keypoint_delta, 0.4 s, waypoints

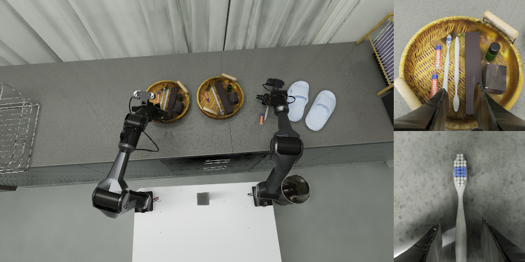R 343 1004 513, 12 92 38, 96 0 -29, 33. L -210 841 418, 12 72 68, 98 0 -17, 21. Camera 1017, -3 94 33, 100 3 0

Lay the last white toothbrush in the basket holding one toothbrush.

R500500500530500491470500509 L500500500496500501504500499
